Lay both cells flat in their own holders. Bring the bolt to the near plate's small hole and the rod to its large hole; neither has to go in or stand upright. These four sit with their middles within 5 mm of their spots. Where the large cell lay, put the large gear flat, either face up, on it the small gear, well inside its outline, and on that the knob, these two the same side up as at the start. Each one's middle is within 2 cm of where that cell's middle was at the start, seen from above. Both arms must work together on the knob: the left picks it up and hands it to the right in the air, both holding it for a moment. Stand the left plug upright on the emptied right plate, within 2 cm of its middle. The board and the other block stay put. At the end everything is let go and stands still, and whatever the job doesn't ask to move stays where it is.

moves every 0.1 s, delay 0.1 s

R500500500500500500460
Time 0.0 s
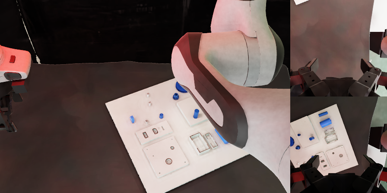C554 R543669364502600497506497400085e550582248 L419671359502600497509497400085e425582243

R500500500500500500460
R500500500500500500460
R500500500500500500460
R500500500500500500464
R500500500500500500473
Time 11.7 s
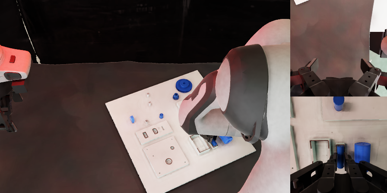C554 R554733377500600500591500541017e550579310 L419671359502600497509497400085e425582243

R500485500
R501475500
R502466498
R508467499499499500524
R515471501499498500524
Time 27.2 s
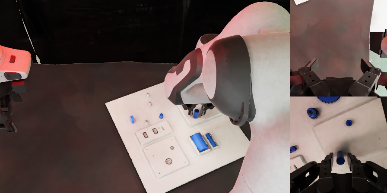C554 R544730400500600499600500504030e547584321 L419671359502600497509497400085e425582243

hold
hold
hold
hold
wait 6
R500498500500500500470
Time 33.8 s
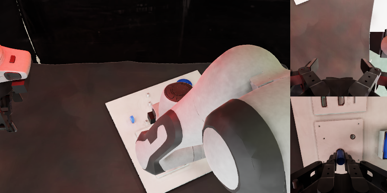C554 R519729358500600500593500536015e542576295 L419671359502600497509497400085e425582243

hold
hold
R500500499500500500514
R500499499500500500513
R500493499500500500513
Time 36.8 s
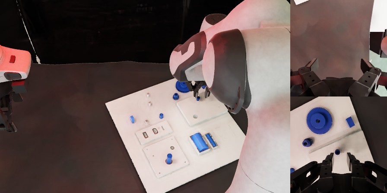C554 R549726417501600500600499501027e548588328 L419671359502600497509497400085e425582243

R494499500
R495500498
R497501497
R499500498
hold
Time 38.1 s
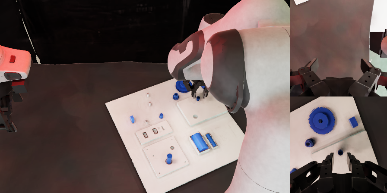C554 R547728417500600498600500501027e548589329 L419671359502600497509497400085e425582243

R501515505
R501509506
R501504506
R501502506
R501501506
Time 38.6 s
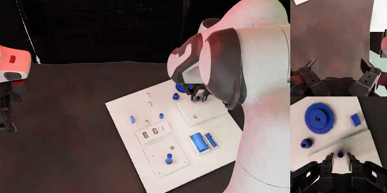C554 R547732417500600498600500501027e548591332 L419671359502600497509497400085e425582243

R501502504
R501502502
hold
hold
hold
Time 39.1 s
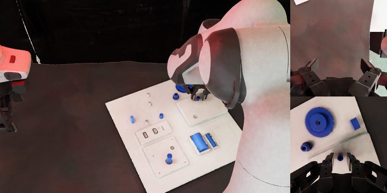C554 R547732418500600500600500500027e548591333 L419671359502600497509497400085e425582243

hold
hold
R500499499500500500473
R500500499500500500473
R500499499500500500476
R500499499500500500485
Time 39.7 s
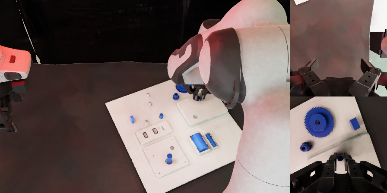C554 R547732418500600500600500501013e548591333 L419671359502600497509497400085e425582243

R500494499500500500488
R500488499500500500488
R499479497500500500488
R498470495
R490469481499497500490
R483471467499495500490
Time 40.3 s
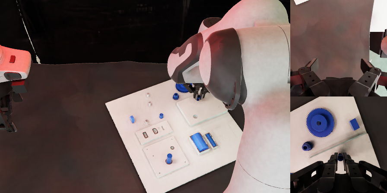C554 R547730418500600501600500501011e548590330 L419671359502600497509497400085e425582243

R472479446499492500490
R464486428498490500490
R458490416499488499490
R457491411500486499490
R459491413501486499490
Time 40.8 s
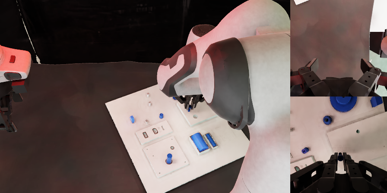C554 R536726401499600499599501512011e545583319 L419671359502600497509497400085e425582243

R463491416501487499490
R471492429502489499490
R478493441502491499490
R488500461502495499490
R495507476
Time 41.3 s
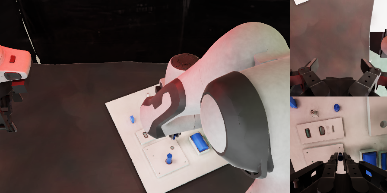C554 R523725375500600499596500528011e543577303 L419671359502600497509497400085e425582243

R500511487
R501514493
R501512495
R500509497
R500506497
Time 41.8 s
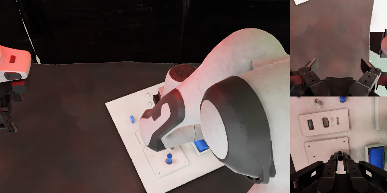C554 R522728371500600500596500530011e542577302 L419671359502600497509497400085e425582243

R501504498
R501503498
R501503498
R501503498
R501502498
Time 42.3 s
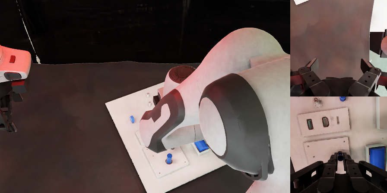C554 R522729371500600500596500529011e542577303 L419671359502600497509497400085e425582243

R501501498
hold
hold
hold
hold
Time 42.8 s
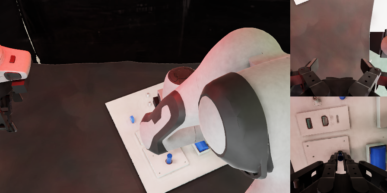C554 R522729371501600500596500528011e542577304 L419671359502600497509497400085e425582243

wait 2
R500500500
hold
R500502500
R500503500
R500504500
R500506500
R500506500
R501506501
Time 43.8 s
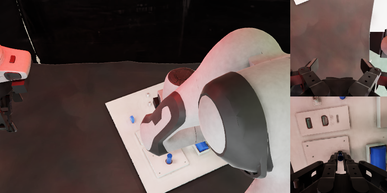C554 R522730370501600500596499529011e542577304 L419671359502600497509497400085e425582243

R501505501
R501503501
R500503501
R500503501
R500503501
R500503501
R500503501
R500503501
R500503501
R500503501
R500503501
R500503501
R500503501
R500502502
R500501502
R499500503
R499499503
R499499504
R499499504
R499499504
R499499503
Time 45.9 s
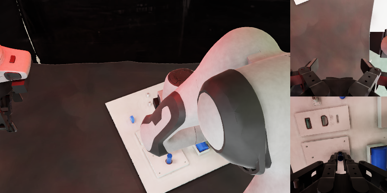C554 R522731371501600500596499529011e542578305 L419671359502600497509497400085e425582243

R500498502
R500498501
R501499500
R501499499
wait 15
R500498499500500500514
R500498499500500500512
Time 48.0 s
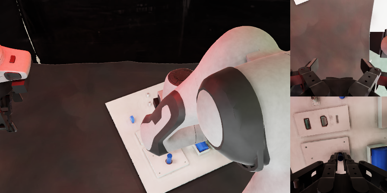C554 R522731371500600500596500528011e542578306 L419671359502600497509497400085e425582243

R500493499500500500512
R500489498
R497482500
R494477501498499500500
R483479510498497501500
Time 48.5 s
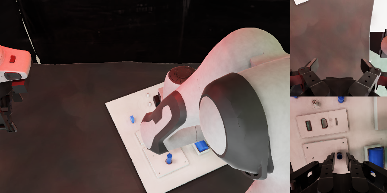C554 R522728372501600502596499528024e542577303 L419671359502600497509497400085e425582243

R471484518498495501500
R457491530498493501500
R448498538497492501500
R442504544496491500500
R440510548495492500500
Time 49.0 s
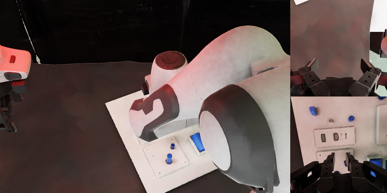C554 R512720380500600504593499535024e541577301 L419671359502600497509497400085e425582243

R442513547495493500500
R445515546495494500500
R455515537495495499500
R464515530496496499500
R476516519496498499500
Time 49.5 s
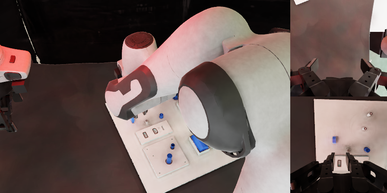C554 R494720394499600503589499545024e536581314 L419671359502600497509497400085e425582243

R484518511496500499500
R490518505496501499500
R492518503497501499500
R493515503497501499500
R493511503
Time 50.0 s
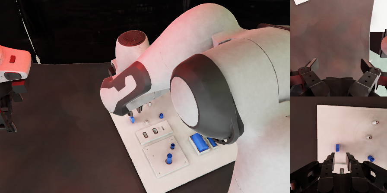C554 R491723397500600502588500547024e534584319 L419671359502600497509497400085e425582243

R492509504
R493508504
R493508503
R493508503
R493508502
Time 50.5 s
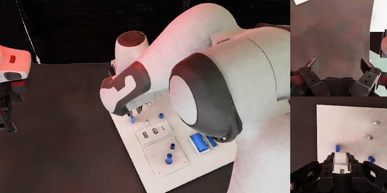C554 R491724397500600501589500546024e534585321 L419671359502600497509497400085e425582243

R495506501
R497503501
hold
hold
R501498499
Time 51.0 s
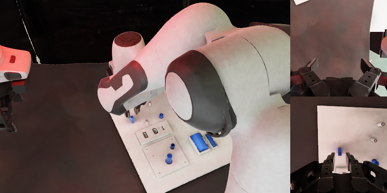C554 R489727398500600499589500546024e533587323 L419671359502600497509497400085e425582243

R501498499
R501498498
R501498498
R501498498
R501498498
R501498498
R501498498
R501504498
R501510498
R500517498
R500524499
R499524501
